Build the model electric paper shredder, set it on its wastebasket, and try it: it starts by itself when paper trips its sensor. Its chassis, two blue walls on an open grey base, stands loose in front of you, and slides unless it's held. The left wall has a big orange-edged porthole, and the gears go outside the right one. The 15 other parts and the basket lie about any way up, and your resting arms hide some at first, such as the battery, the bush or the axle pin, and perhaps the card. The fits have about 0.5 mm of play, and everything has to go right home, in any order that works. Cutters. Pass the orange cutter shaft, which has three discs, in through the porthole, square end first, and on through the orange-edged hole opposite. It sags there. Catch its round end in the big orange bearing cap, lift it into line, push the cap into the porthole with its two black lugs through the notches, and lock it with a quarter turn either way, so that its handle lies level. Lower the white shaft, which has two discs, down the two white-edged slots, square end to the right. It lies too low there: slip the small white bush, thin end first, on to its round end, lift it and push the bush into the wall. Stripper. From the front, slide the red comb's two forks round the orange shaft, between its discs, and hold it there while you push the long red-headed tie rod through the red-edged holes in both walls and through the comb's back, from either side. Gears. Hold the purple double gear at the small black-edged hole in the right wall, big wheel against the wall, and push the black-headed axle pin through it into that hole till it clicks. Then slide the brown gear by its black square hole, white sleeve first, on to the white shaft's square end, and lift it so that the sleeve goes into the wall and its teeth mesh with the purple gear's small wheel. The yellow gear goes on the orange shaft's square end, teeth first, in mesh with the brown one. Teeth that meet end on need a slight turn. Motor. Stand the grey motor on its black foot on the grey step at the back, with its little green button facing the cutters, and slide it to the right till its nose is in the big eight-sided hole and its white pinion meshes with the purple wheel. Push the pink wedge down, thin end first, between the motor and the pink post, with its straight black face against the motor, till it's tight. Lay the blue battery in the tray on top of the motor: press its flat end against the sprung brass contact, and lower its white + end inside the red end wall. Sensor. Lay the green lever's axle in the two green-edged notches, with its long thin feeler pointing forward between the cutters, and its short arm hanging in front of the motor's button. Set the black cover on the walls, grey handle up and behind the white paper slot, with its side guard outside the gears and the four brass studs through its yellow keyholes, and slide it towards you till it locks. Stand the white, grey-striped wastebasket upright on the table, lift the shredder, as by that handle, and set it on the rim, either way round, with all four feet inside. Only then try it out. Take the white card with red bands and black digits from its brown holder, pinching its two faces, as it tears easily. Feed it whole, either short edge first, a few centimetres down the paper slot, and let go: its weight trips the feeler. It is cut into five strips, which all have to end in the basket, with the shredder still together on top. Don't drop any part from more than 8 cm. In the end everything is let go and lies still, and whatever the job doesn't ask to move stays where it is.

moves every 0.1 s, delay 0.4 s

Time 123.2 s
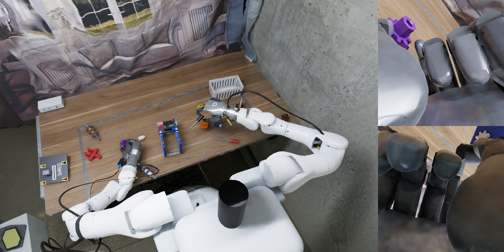C557 R516766439462590522557542429015e635709362 L410803422425509565565498576035e406723299

L496499503
L498498502
L499499501
L499499501
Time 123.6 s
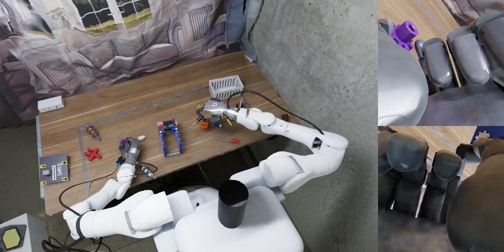C557 R516766439462590522557542429015e635709362 L408803424425509565565498576035e406723300

L499499501
L499499501
L499499501
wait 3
L499499500499499500463
L499500500499499500463
L500502499499500500478
L500502498500500500478
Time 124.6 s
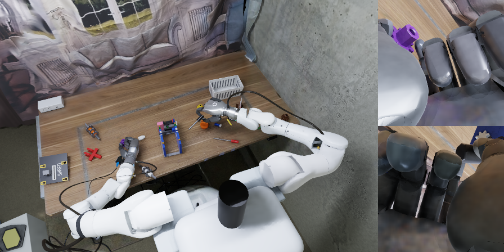C557 R516766439462590522557542429015e635709362 L408803425424509565565498576035e406723301

L500502498500500500478
L501502498
L501502499
hold
